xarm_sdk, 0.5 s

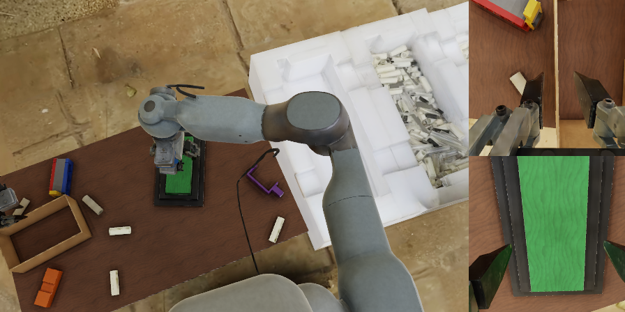R 501 37 244, -2 1 -100, 31 95 0, 85. L 464 459 288, 9 -27 -96, -98 -20 -3, 28. Camera 98 -5 1447, 29 -9 -95, -29 -96 0
right.set_servo_cartesian([500.8, 37.5, 243.8, -180.0, -1.3, 161.9])
right.set_gripper_position(715)
left.set_servo_cartesian([463.7, 459.2, 287.8, -178.0, -16.4, -79.1])
left.set_gripper_position(232)

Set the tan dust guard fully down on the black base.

right.set_servo_cartesian([500.7, 37.3, 244.1, -179.9, -1.2, 161.9])
right.set_gripper_position(719)
left.set_servo_cartesian([464.8, 468.9, 277.7, -180.2, -15.0, -77.6])
left.set_gripper_position(227)
